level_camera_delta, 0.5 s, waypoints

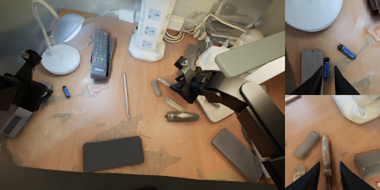R 179 447 244, -40 80 44, 60 -14 79, 35. L -237 443 184, 17 89 41, 93 -1 -36, 20. Camera 480, 12 91 39, 99 -13 0

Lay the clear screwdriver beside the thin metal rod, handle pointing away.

R491516502499499499501 L498515493498500500501
